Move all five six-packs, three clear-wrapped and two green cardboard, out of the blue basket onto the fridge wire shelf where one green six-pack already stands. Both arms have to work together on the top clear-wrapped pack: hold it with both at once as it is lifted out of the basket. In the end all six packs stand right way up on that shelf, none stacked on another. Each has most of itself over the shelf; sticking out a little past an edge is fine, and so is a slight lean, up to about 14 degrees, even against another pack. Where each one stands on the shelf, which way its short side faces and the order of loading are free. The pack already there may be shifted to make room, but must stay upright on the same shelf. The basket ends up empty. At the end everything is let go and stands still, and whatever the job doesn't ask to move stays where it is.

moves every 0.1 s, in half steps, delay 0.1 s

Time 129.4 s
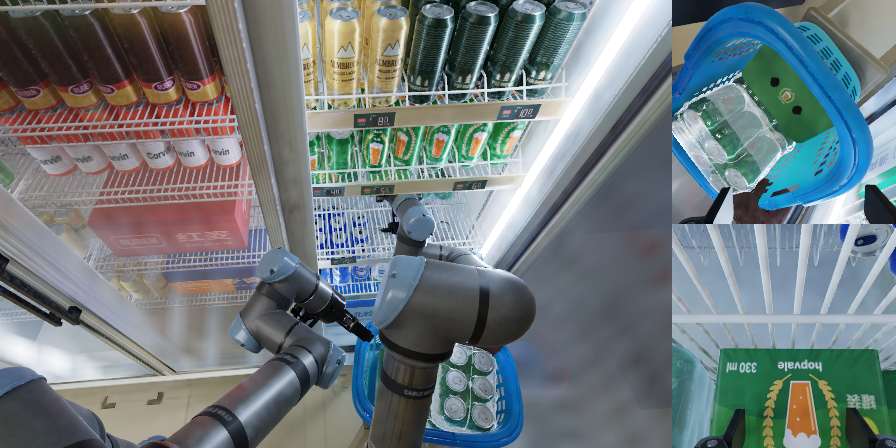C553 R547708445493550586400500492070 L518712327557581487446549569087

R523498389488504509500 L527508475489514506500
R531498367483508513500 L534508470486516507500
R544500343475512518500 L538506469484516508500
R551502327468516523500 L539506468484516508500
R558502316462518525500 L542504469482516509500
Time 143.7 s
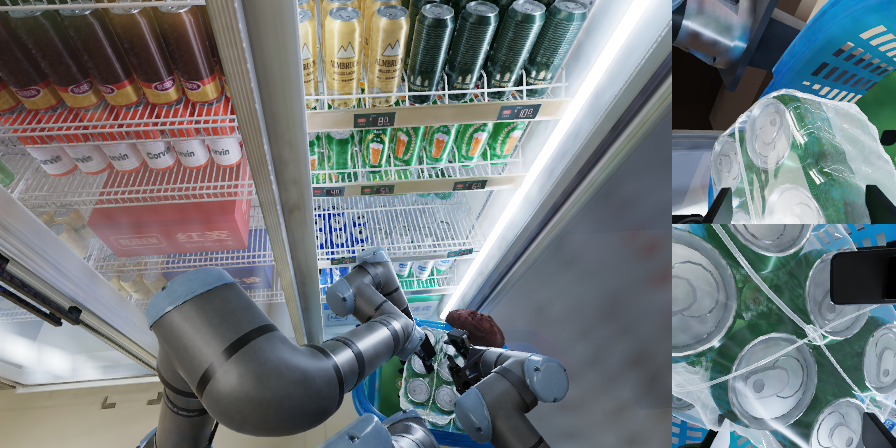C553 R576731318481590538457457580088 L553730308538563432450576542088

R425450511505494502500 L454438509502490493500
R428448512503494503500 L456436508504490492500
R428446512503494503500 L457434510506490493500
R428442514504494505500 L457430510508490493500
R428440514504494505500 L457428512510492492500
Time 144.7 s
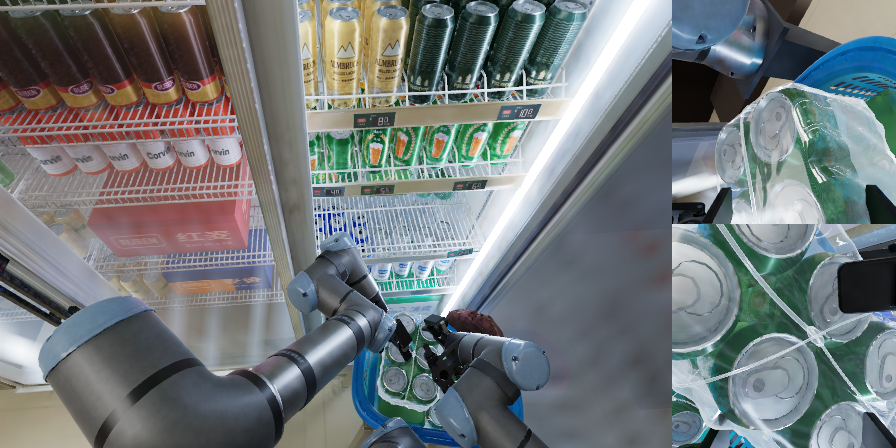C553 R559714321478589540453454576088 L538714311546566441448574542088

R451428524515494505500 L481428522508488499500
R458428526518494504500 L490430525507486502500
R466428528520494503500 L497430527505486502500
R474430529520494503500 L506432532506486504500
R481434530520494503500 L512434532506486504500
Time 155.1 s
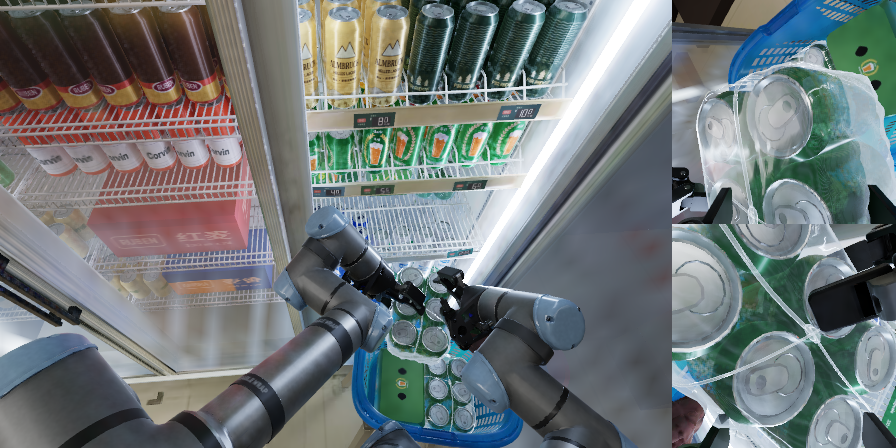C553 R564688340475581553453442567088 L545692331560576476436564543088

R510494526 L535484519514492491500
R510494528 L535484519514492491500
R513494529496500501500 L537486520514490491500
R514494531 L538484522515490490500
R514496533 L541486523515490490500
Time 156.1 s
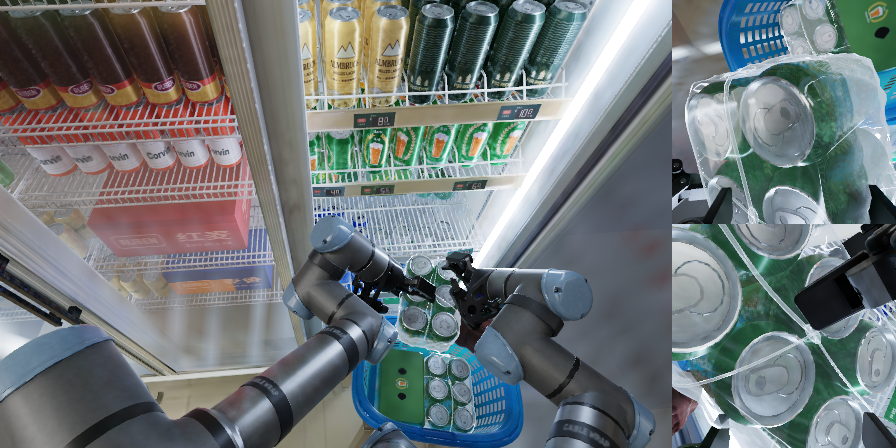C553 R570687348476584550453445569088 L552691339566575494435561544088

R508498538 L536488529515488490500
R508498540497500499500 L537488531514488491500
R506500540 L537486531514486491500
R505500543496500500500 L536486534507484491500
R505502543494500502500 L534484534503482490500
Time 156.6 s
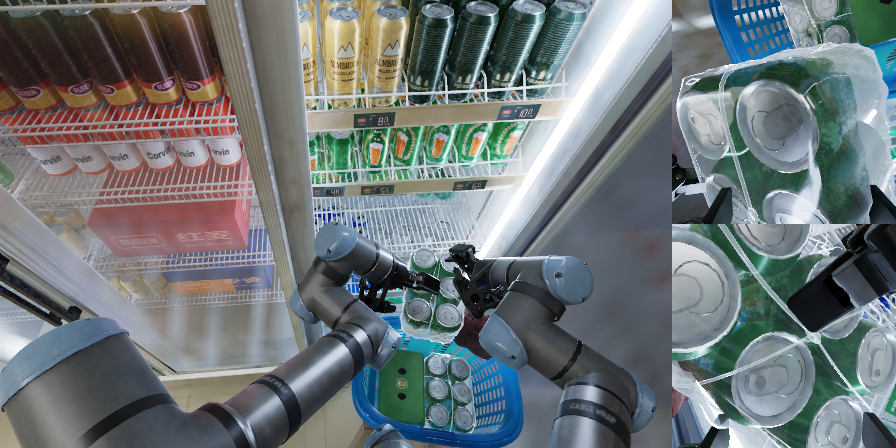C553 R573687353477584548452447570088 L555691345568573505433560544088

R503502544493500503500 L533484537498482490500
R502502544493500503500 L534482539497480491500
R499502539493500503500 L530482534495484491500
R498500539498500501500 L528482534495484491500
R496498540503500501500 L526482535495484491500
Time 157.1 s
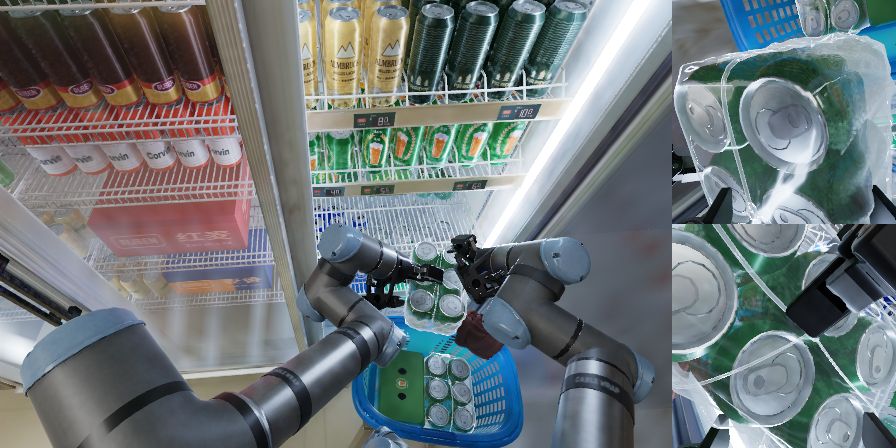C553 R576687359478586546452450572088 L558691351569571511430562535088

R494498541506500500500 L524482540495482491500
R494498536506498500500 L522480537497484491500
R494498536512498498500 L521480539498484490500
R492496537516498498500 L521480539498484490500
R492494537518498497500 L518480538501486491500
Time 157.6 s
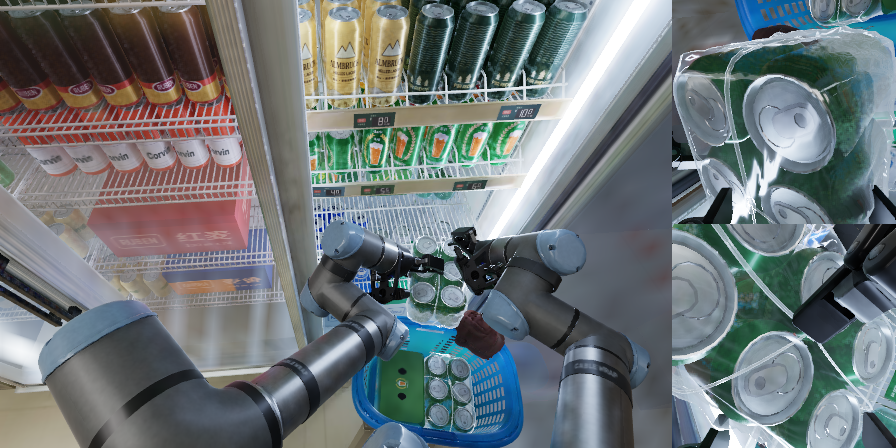C553 R577687364480585548452449571088 L560691357570570515429565527088

R489496534521496499500 L516480537501486491500
R487496533518496497500 L514480533501488491500
R486496531518496497500 L512480532501488491500
R485496535516498498500 L511482536501488491500
R485496540516498498500 L510482539503488490500
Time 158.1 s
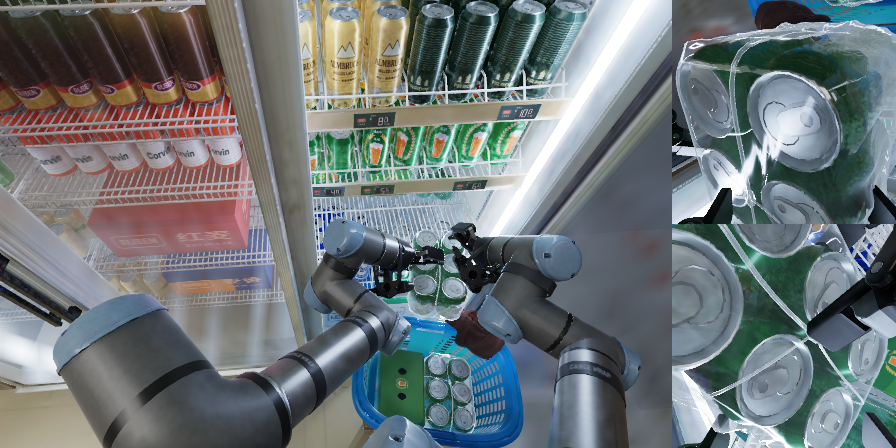C553 R578686369483581556450444566088 L560691362570568520429567520088

R482498543515498499500 L508482544503488490500
R484498536513498500500 L509482535503490490500
R482500537511498500500 L507482536503490490500
R482500539511500500500 L506482538505490490500
R482500543513500500500 L505482541505490490500
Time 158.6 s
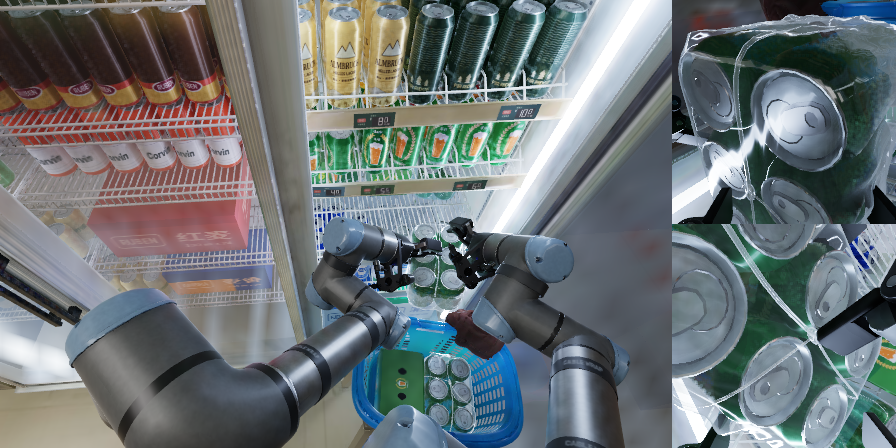C553 R578685375485577562448441562088 L560691368571566525429569516088

R481500535511500500500 L506482534505492492500
R482500532511500500500 L505484530504492492500
R482500526513500501500 L505484526504494492500
R481498524515498501500 L506484523502494493500
R482498521515498501500 L506484521502496493500
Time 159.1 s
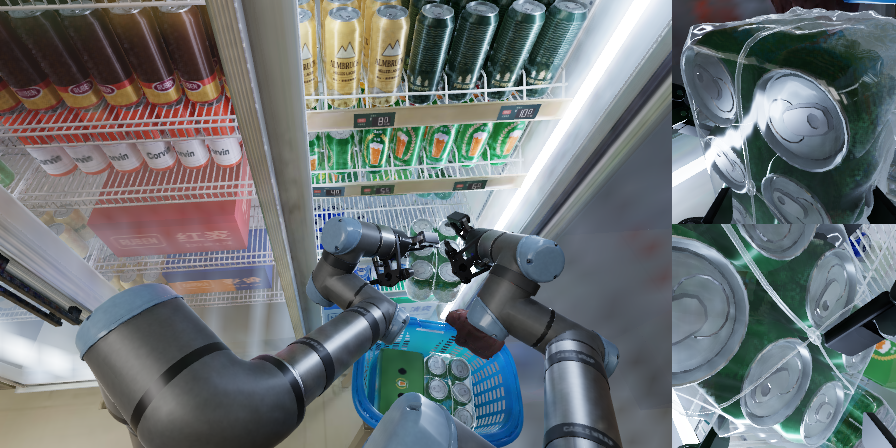C553 R578685380487574566448438559088 L560691373571564530431571513088

R480498520517498500500 L506484521502496493500
R482498520515498499500 L505484519502496493500
R482498520515498499500 L505484519502496493500
R481498518515498499500 L505486519502496493500
R479500518515496499500 L505486519502496493500
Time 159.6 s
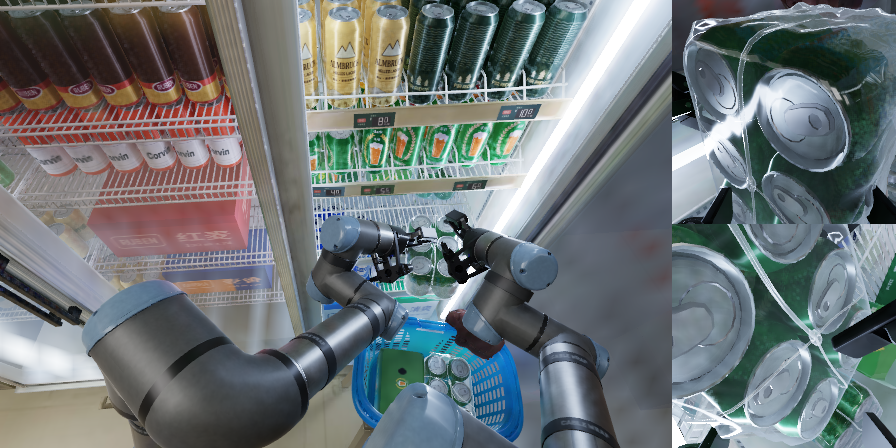C553 R577684382489568572447434554088 L559691377571563532432572510088

R479500518515496499500 L507486519502496493500
R479500518515496499500 L507486519502496493500
R479500518515498499500 L507486519502496493500
R479500518515498499500 L508486521502496493500
R479500518515498499500 L506486521502496495500
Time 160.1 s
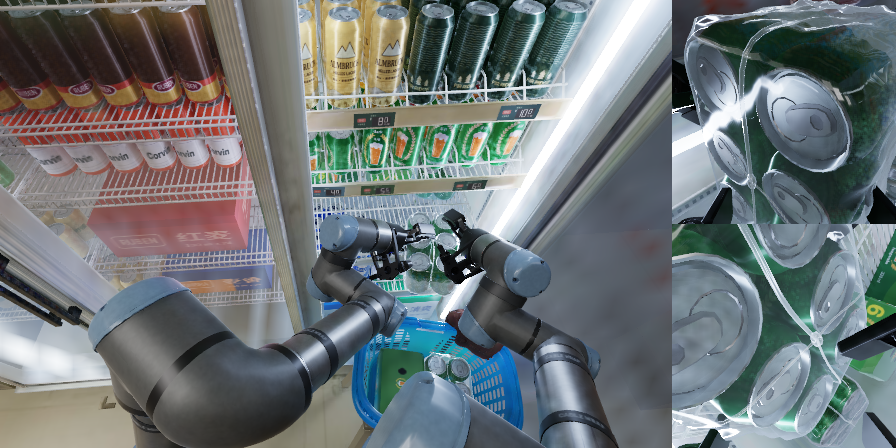C553 R577684385490563577446432549088 L559691380571562534433573508088

R480502527515498499500 L506486528504494494500
R479504536514498497500 L504488535506494493500
R479504536512496498500 L504488533507494491500
R479506540507496497500 L505488537510496492500
R480506544505496496500 L507488536514496491500
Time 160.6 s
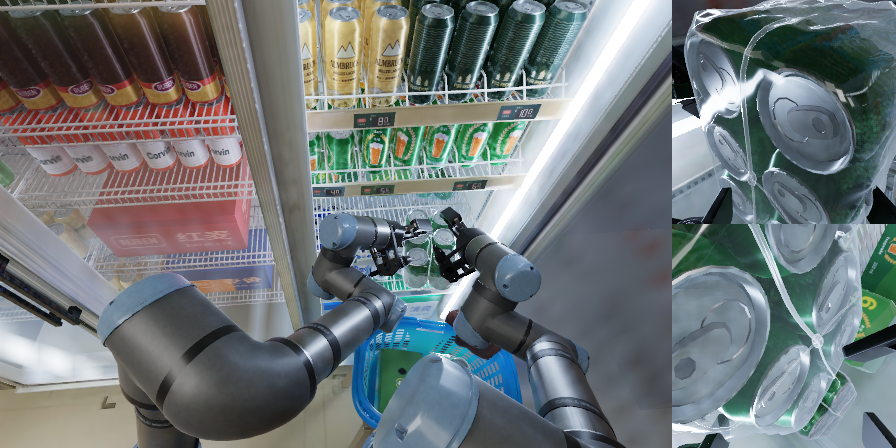C553 R576684389492558581445430544088 L558692384571560537433574506088

R481508547 L508488538516496492500
R482508549501498497500 L506488540516496492500
R482508549501498497500 L508488540517498494500
R481508547500498496500 L508488538517498494500
R482508543 L506488534517498494500
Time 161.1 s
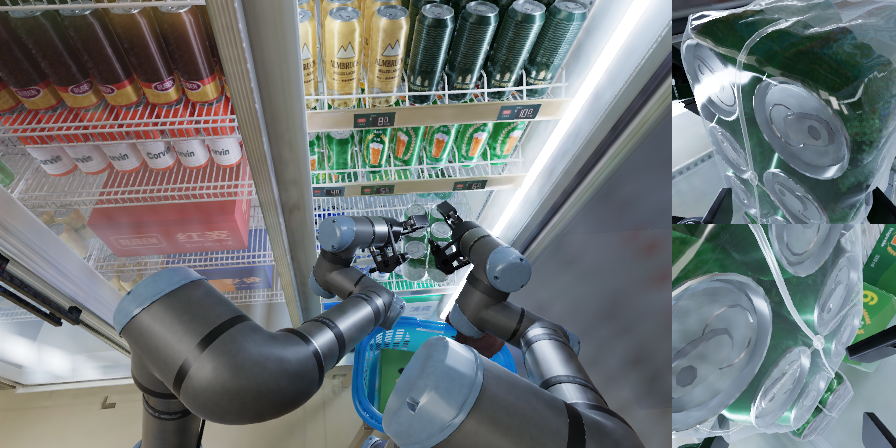C553 R576685395493557582443430543088 L557692390571556543435576509088

R481508541 L507488530515498494500
R482508537501496497500 L508488527515500494500
R483506534501496497500 L506488523513500495500
R483506530501494497500 L508488521513502495500
R483506528499494498500 L507488519511502496500
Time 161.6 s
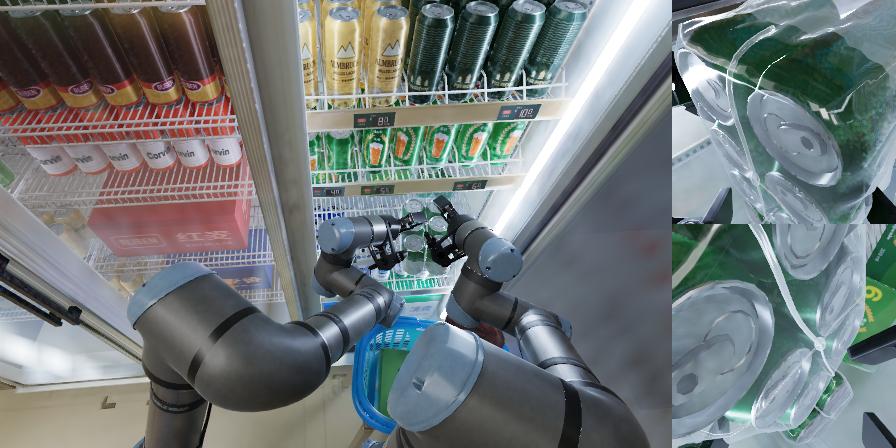C553 R575687401495557582441432543088 L557693395571552548436576513088

R484506525 L506488517511502496500
R485506523499496498500 L507488514509500497500
R484506521 L507488512509500497500
R485504518 L507488512509500497500
R485504518499496498500 L506488511507502497500
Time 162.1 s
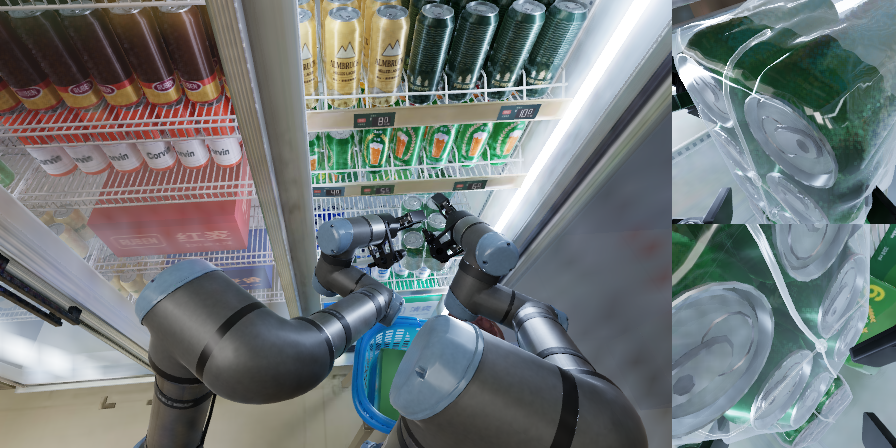C553 R575687404495557582439433543088 L557693398571549550436576516088

R485502516 L506488511507502497500
R487502516 L507488508507502497500
R486502514 L507488506507502497500
R486502514 L507488506506502498500
R487502511 L507488506506502498500
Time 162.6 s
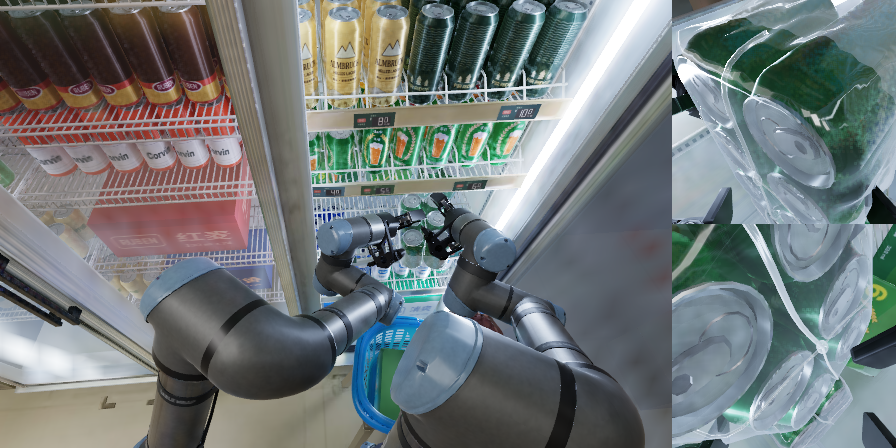C553 R575688406495557582439434543088 L557694400571548551437575518088

R486504509 L506490504
R488506509500496500500 L505492502
R488506507 L505494502
R488506507 L504494500
R488506507 L504496500
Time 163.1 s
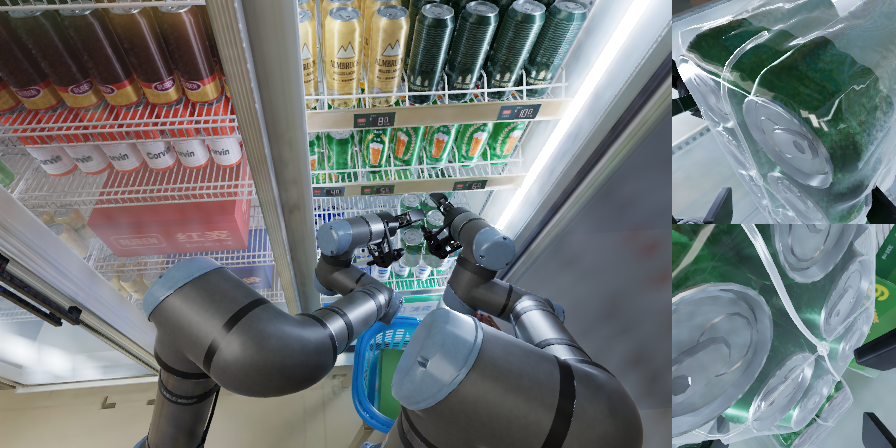C553 R575688407495557582438434543088 L557694401571547552437575519088

R488508507 L504498500
R488508507 L504500500504500499500
R488508507 L504502500
R487506505 L504502499
R489504504 L504502499
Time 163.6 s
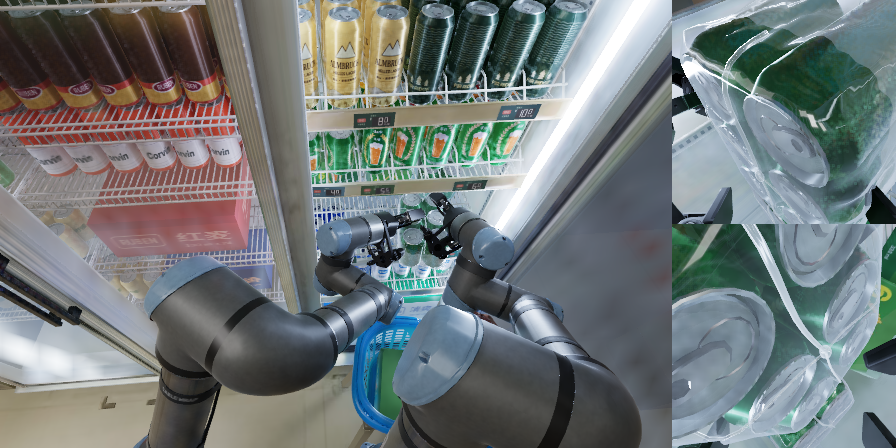C553 R575689408495557582438434542088 L557693401572546553437575520088

R489502504 L505502496
R489502504 L505502496
R488500502 L507502495
R488500502 L507502497
R488500502 L507502497
R488500502 L507502497
R488500502 L507502495
R488500502 L507502495
R488500502 L507502495
R488500502 L507502495
R488500502 L507502495
R488500502 L507502495
R490500502 L505502496
R490500502 L503502497
R496500500 L499502496
R499498498 L493500494
R501494487 L490496485
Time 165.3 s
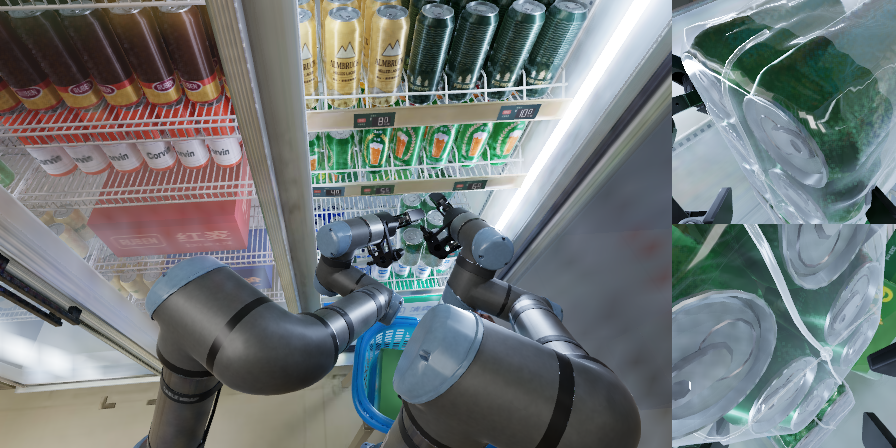C553 R575690408495557582438434542088 L556693401571545553437575520088

R506490476 L485492476
R507486467 L483488472
R509484460499500498500 L483486472
R508486465 L487490477
R508486463 L494494483
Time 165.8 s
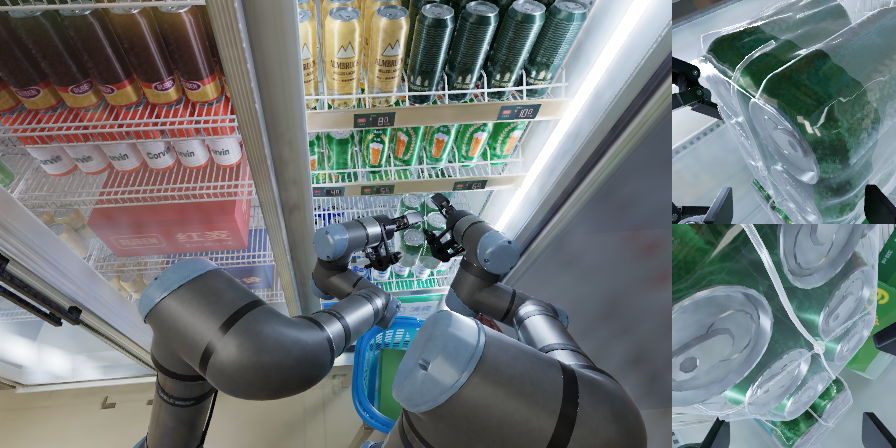C553 R575688405494557582438434542088 L555693398572545553437575520087

R508484463499498496500 L497498491
R507484461 L500502496
R506482459 L501504497
R507482461497498497500 L503504501
R507484461 L504506500
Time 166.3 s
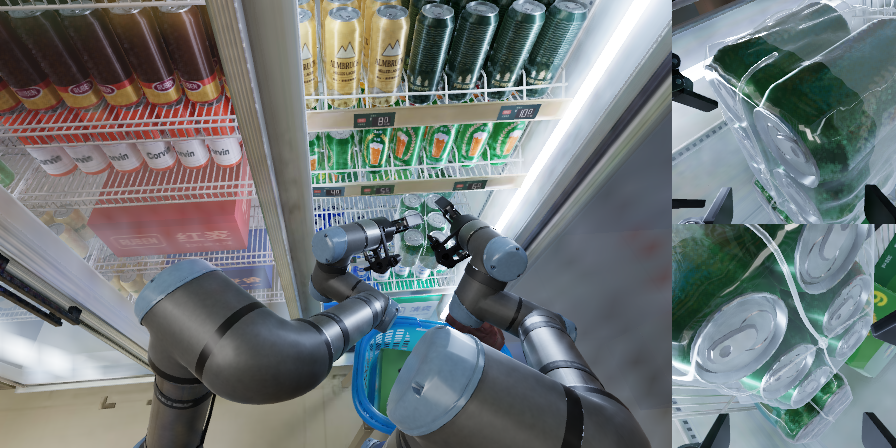C553 R577686399494558581436435542088 L554693396572545553438575521087

R506484466 L505506502
R506486470 L507504502
R505488473497498497500 L507502502
R503488473 L509500501
R504488475 L509500501
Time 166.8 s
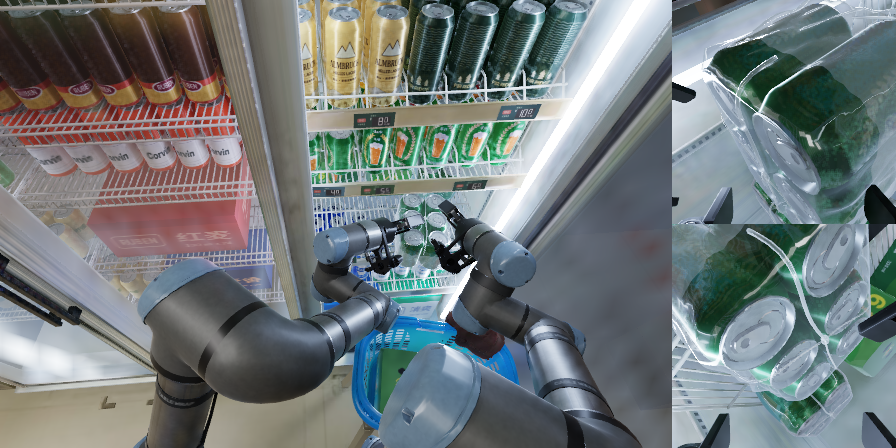C553 R577683394494559581435436542088 L555693396572545553438575521087

R504488475 L509500501
R504488475 L509500501
R504488475497498499500 L509500501
R505486473 L513500501
R504486471497498497500 L518500502
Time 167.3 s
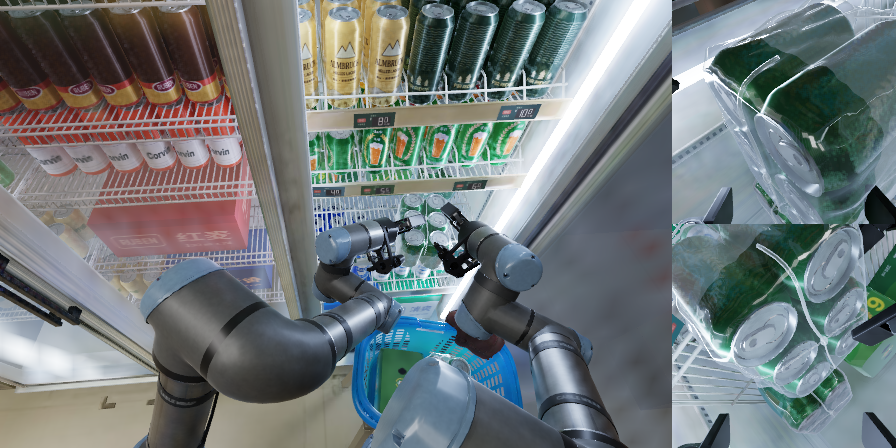C553 R578681390494560580434437542088 L556693397572545553437575521087

R505482466497498497500 L527500505
R506480464494496496500 L535500508
R503484469 L533500507
R503484469495496498500 L535498508
R503482467495496498500 L538498509
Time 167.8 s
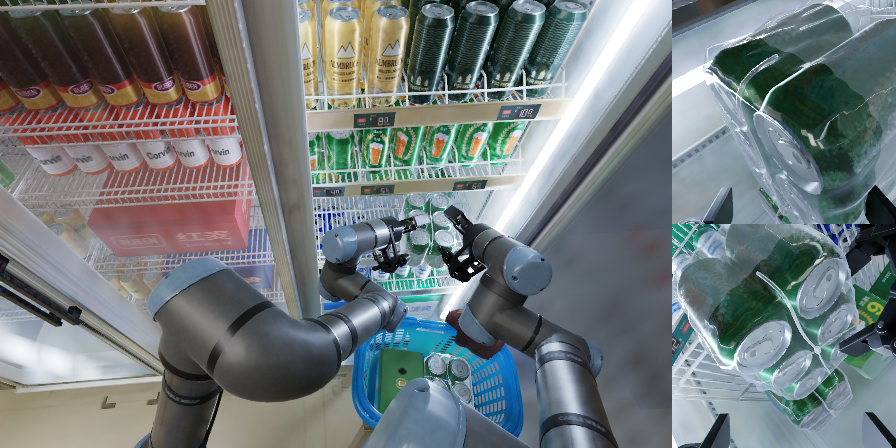C553 R579679385494562579433439543088 L560693397572545553437575521088

R504484471 L535498508
R503484469 L540498509
R503484469497498497500 L542498510
R503486473 L537500508
R503486473495498498500 L540500509
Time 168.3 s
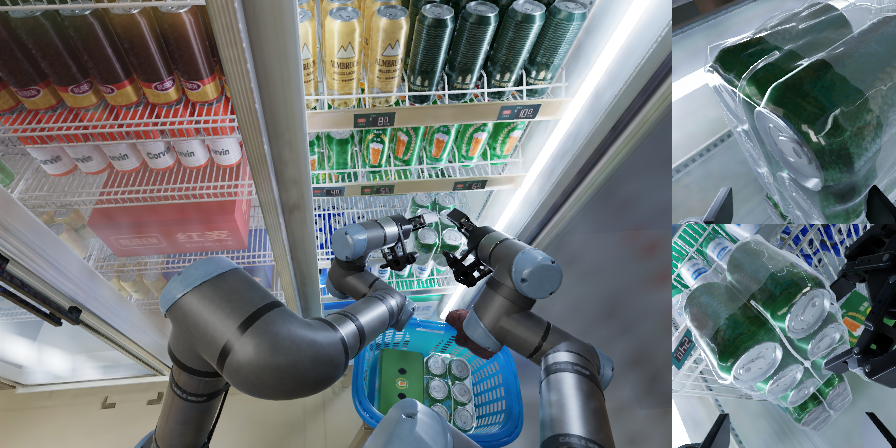C553 R579676381494563577432441543088 L566693399572545553437575521088

R503486473495496498500 L542500510
R502488478495496498500 L538500509
R502486476495496498500 L540500509
R502484476495496498500 L542500510
R501486480 L537500508
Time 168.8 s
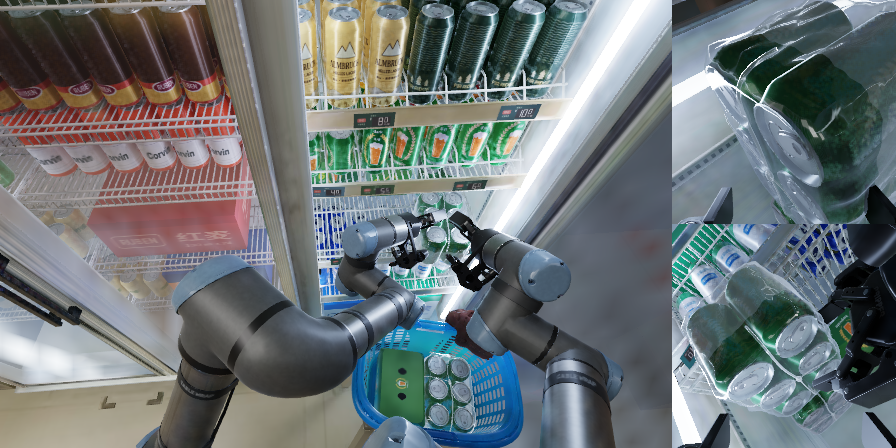C553 R580675377493565576430443543088 L571693400572545553437575521088

R501486480495496498500 L540500509
R501486480497496497500 L540500509
R501486480497496497500 L539500507
R502488482497496497500 L537500508
R500488483 L535500508
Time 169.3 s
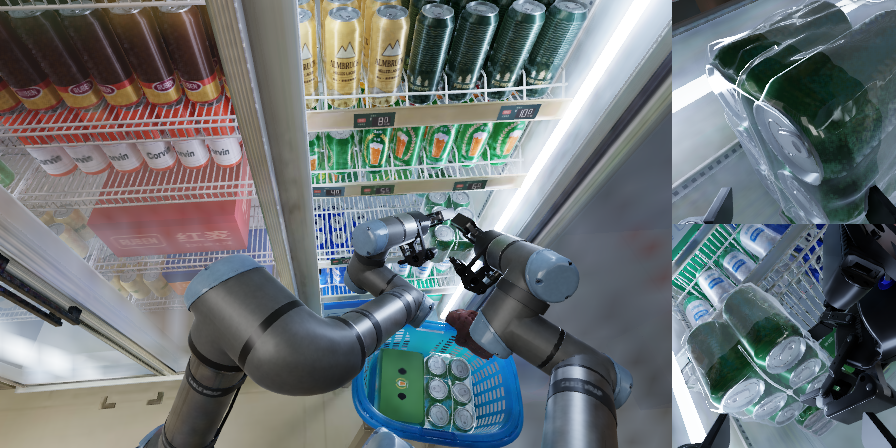C553 R580673373493567574429445543088 L577693401572545553437575521088

R501490485495496498500 L533500507
R501490487 L531500508
R501492491 L523502504
R500492489 L521502505
R500492489497498499500 L518502504
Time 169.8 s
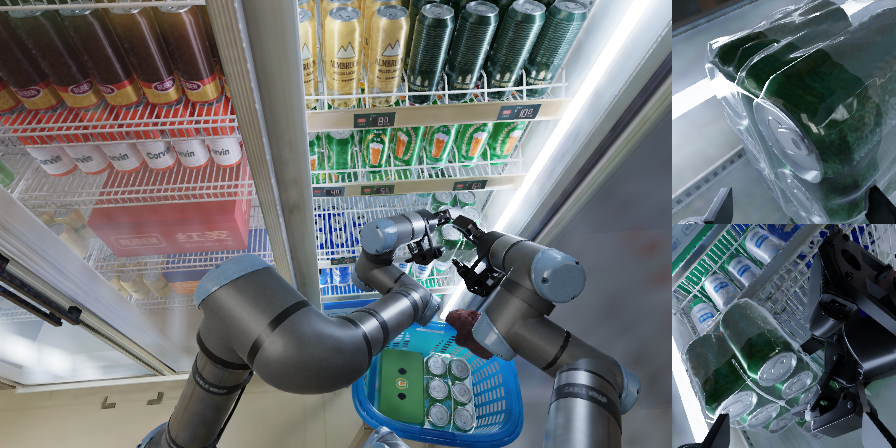C553 R580672371492569572427446543088 L582693402572545553437575521087

R500492487497496497500 L518502504
R500490487 L518500504
R500492489 L518500504
R500492489497496499500 L514500503
R500492489496496500500 L511500502
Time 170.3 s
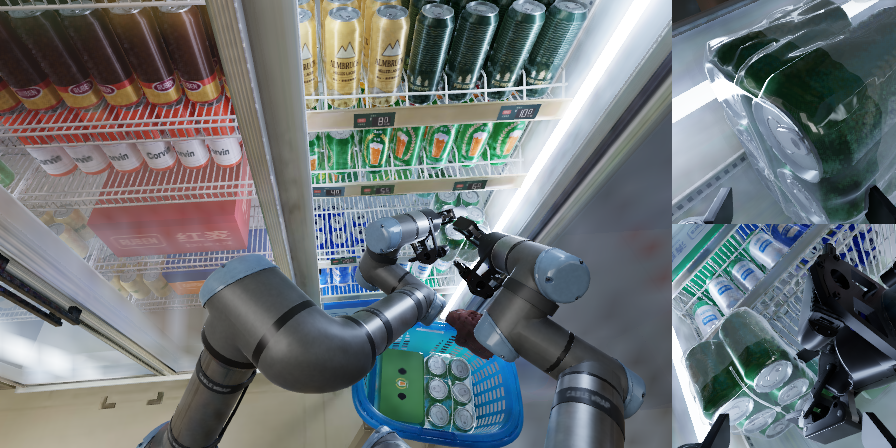C553 R579671369492570571426448543088 L584693403572545553437575521087

R500492489 L509500501
R500492489 L506502500
R501494491497498497500 L504502500
R499494492
R500494494
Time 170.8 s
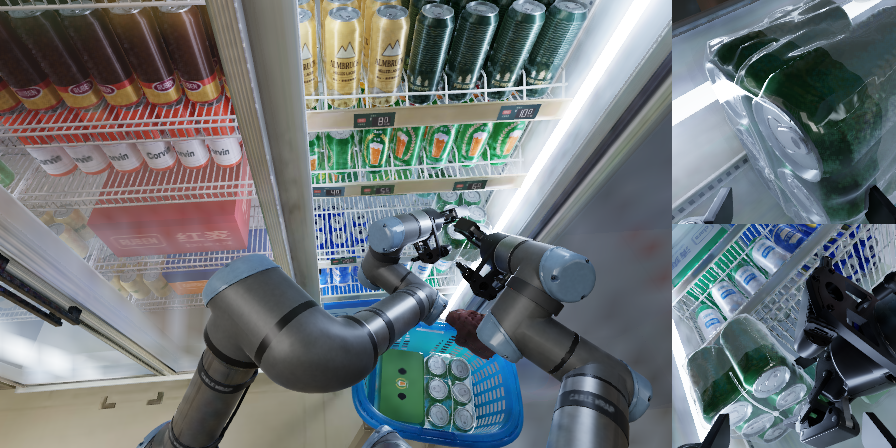C553 R579670368491571570425449542088 L585693403572545553437575521087

R500494494497498499500 L502502499
R500494494
R500494494497496499500
R500494494
R500494494
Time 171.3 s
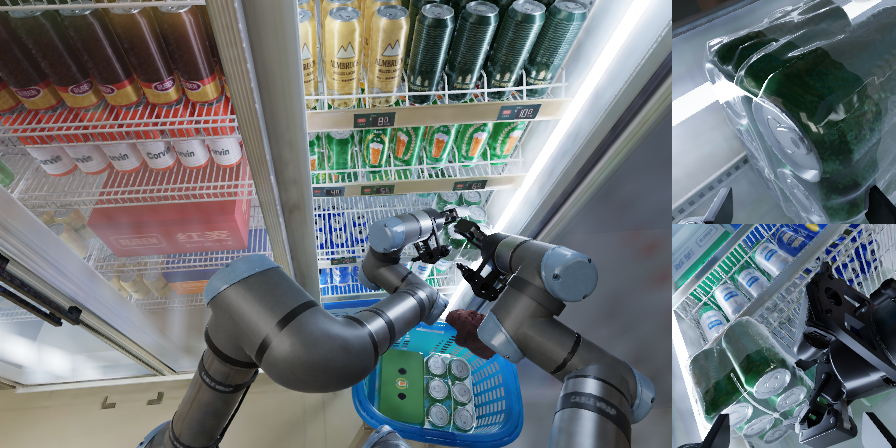C553 R579669366490572569425450542088 L586693403572545553437575521087

R500496494497498499500
R500496494
R500496494497498499500
R502496495
R501496497
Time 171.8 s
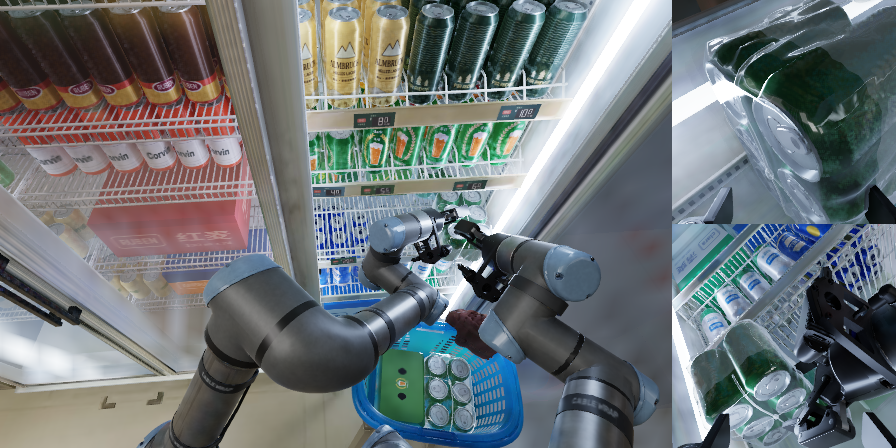C553 R579669365490573568424450542088 L586693403572545553437575521087

R502496499
hold
hold
hold
hold
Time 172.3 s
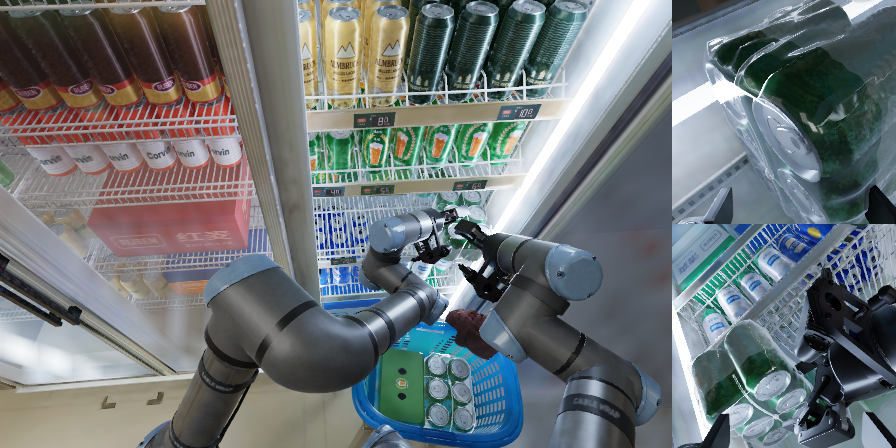C553 R579668365490573567424451542088 L586693403572545553437575521087

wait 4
R504498494497500499500 L491500499
R508496488497498497500 L484500497
R504492475492494496500 L468498482494498500500
R498488467489488493500 L451496467489496500500
R490488457485484493500 L425490441471492498500
R484490451482480492500 L405492418456486497500
R479494448482478492500 L390492398437480498500
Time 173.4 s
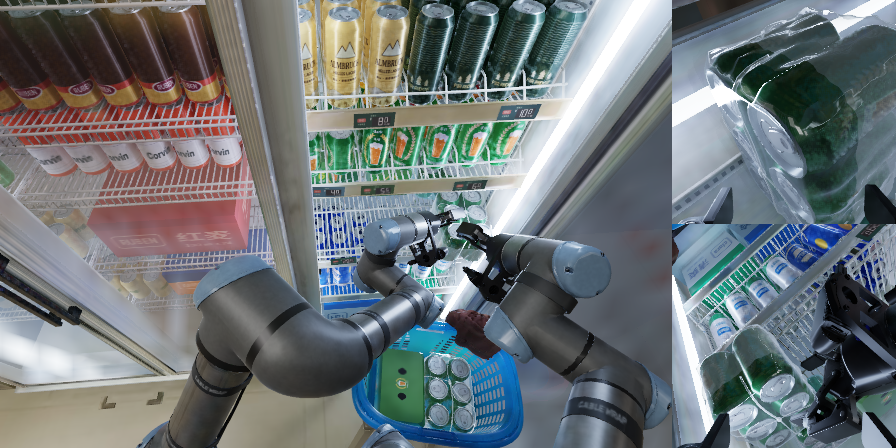C553 R579667362489576564421455541088 L581693399571548551437576516087

R477496449483476494500 L378492385423474499500
R476500451483476494500 L376492378413468502500
R474504454485478495500 L374492374408464504500
R473508457485478495500 L378492373407460507500
R473510457488480496500 L380494374405456510500
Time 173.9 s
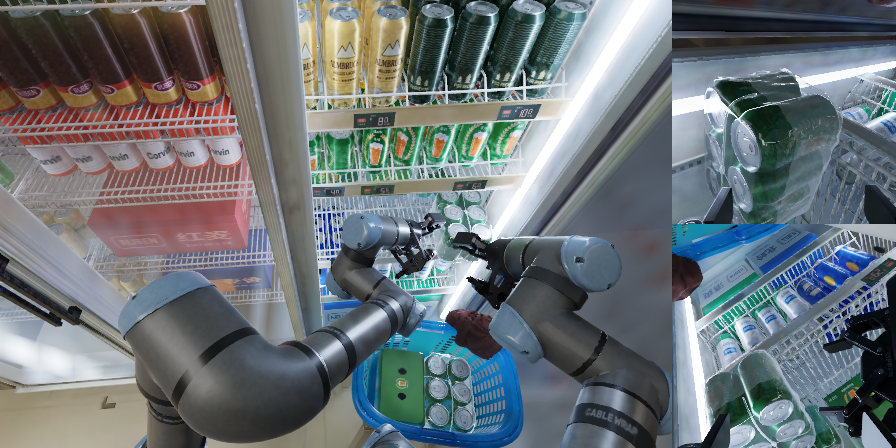C553 R576667354485582555415461535088 L565692383565566538438575477087

R474514458490480495460 L385494374407454513500
R474514458490480497460 L390496377408450517500
R475518460490480497460 L395498377411448520500
R475522460490480497490 L397498378413446524500
R474526458493480498462 L402500379415444530500
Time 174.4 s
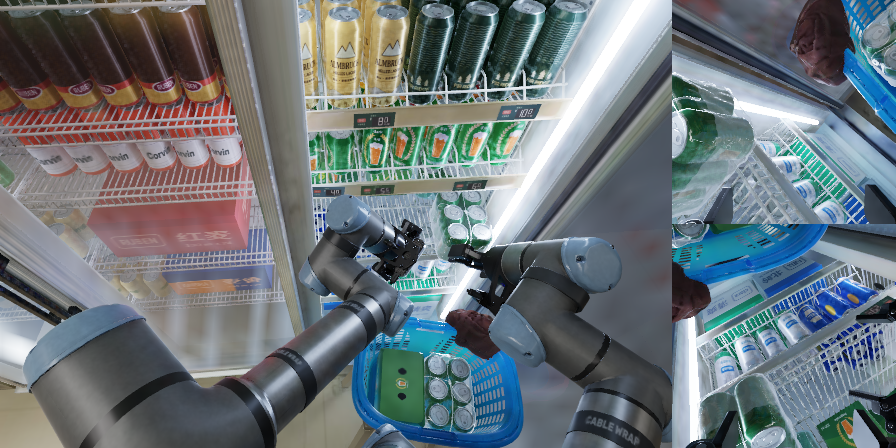C553 R572669348481585548411465528071 L548691365553583515445548432087

R474530458493482498477 L404500380418444533500
R474534458494482500491 L409502380421442536500
R476538458494482500493 L411504382423442539500
R476546458494482500500 L416508382426440542500
R478552457496482500500 L418510383428440546500
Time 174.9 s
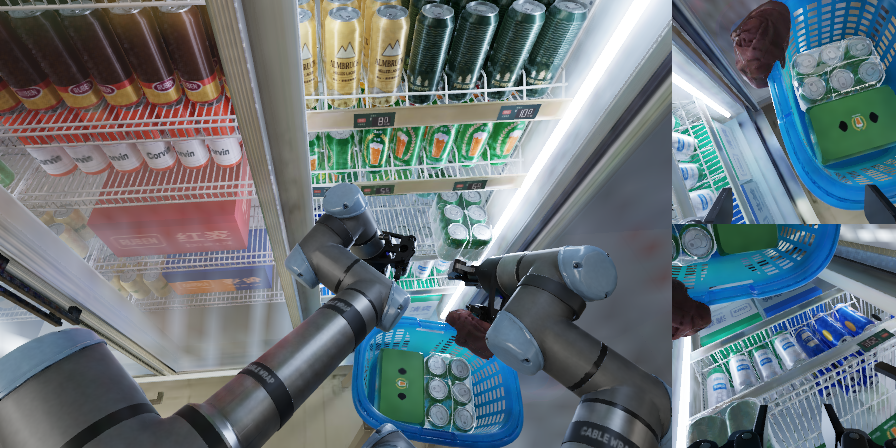C553 R568673342477587543408466520040 L535693347537593490465504407087

R478562457496482500500 L424516383432440551500
R479570455496482501500 L428522382433440555500
R480586456496482501500 L438532380437442560500
R481602456499482503500 L446542379439442561500
R485624459499482503500 L459560383445446563500
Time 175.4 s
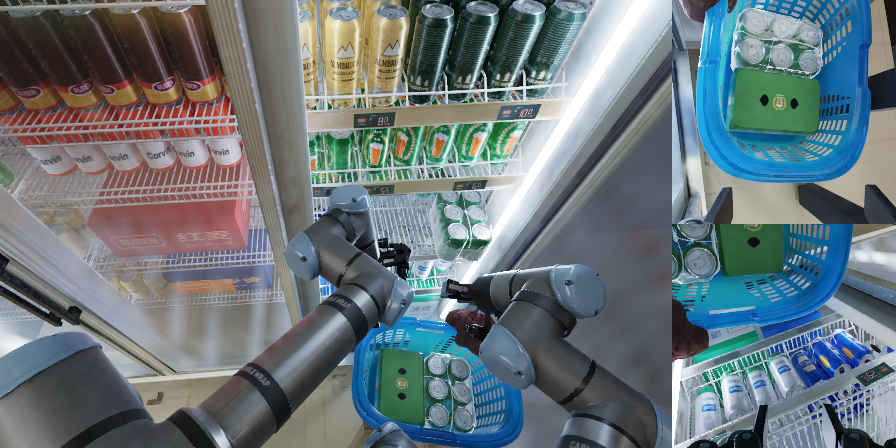C553 R565682336473588539406467512040 L524696329519592465499465406087

R487644460501482502500 L471574387449448564500
R490662467501484504500 L486588399456456559500
R492676473501486504500 L500600408462462553500
R495680481501490504500 L513604425469470543500
R497678486501492504500 L524606438477476534500
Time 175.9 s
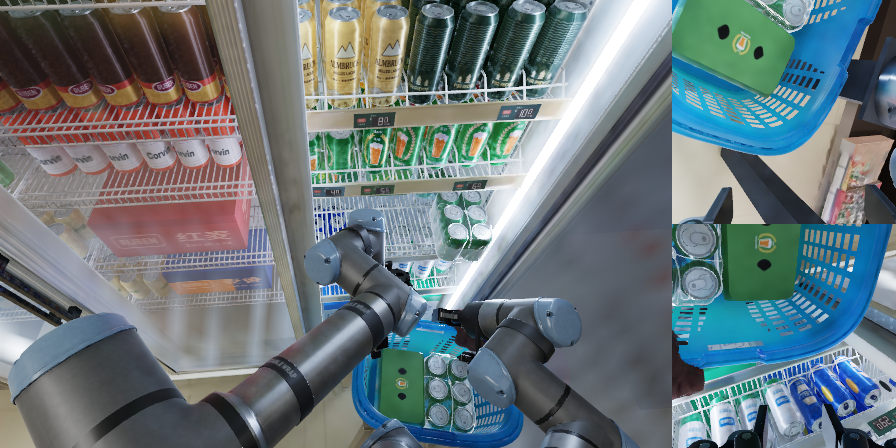C553 R564704331469588536406465504040 L521707313503583445535448422087

R498668494 L530600455484484525500
R498656501 L537596467489490517500
R498646505 L538590477495494510500
R497640510 L541588483498498505500
R497636510 L542586487
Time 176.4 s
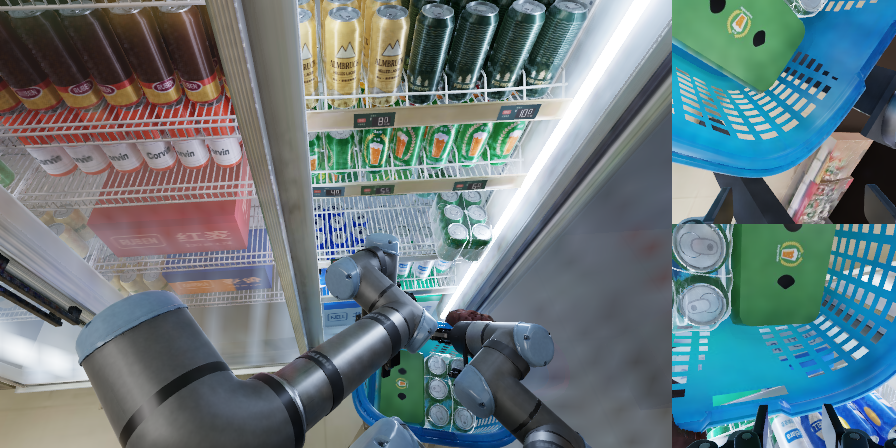C553 R564729330467587536407464501040 L525722307497579438548447430087

R498632511 L543584488
R498628511 L541582491
R498624511 L540580492
R497604510 L534566494
R496586506 L528554494
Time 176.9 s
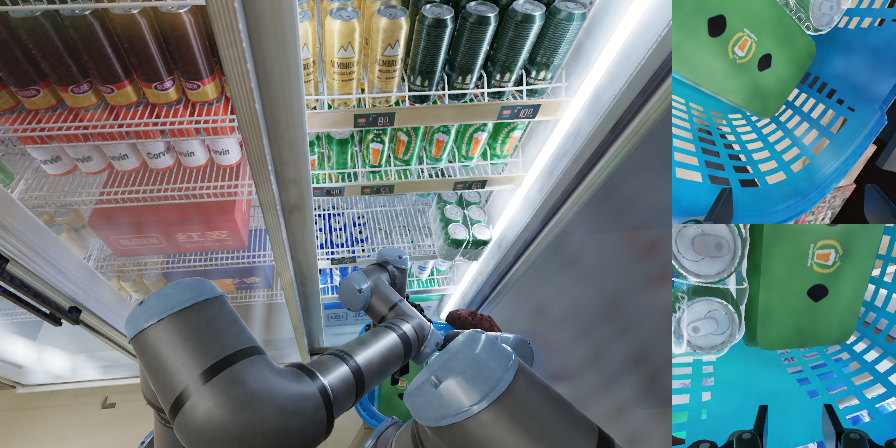C553 R565748332467587536407464501040 L532734305497579438548447430087

R495558504 L518536496
R496536501 L509522497
R496520500 L504512499
R496510500 L501506497
R496504500
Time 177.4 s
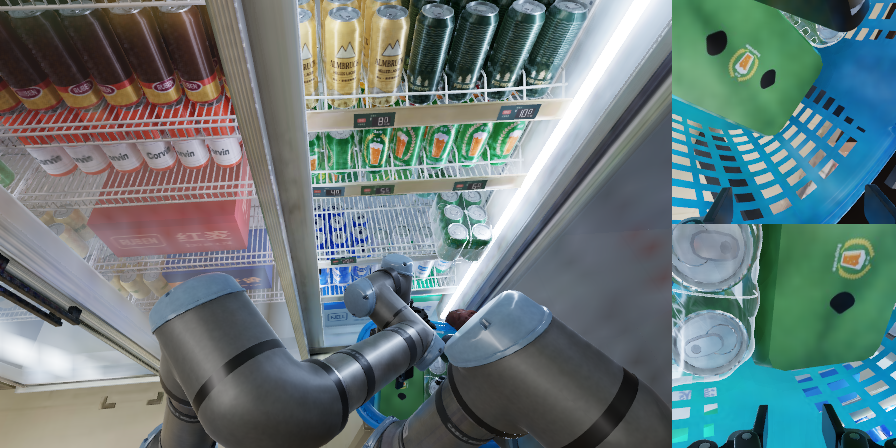C553 R565757333467587536407464501040 L535739305497579438548447430087

R496502500
hold
hold
hold
hold
